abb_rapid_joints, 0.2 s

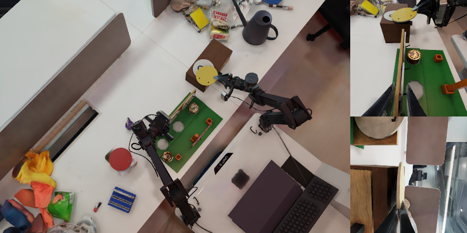R joints -14 72 15 45 -35 -97, 347 -297 134, 92 33 -20, 19 6 98, 4. L joints -18 113 87 -37 55 56, 383 29 145, -2 -87 -50, -100 0 5, 19. Camera 152 249 1498, 16 -18 -97, -76 -65 0
T_ROB_R: MoveAbsJ [-14.3,71.6,15.0,45.2,-34.6,-96.9], vmax, fine, tool0;
T_ROB_R: g_MoveTo 3.8;
T_ROB_L: MoveAbsJ [-18.1,112.8,87.2,-36.5,55.3,56.4], vmax, fine, tool0;
T_ROB_L: g_MoveTo 18.6;

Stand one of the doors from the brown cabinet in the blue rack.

T_ROB_R: MoveAbsJ [-14.4,71.1,15.3,44.2,-34.7,-97.1], vmax, fine, tool0;
T_ROB_R: g_MoveTo 0.0;
T_ROB_L: g_MoveTo 18.7;
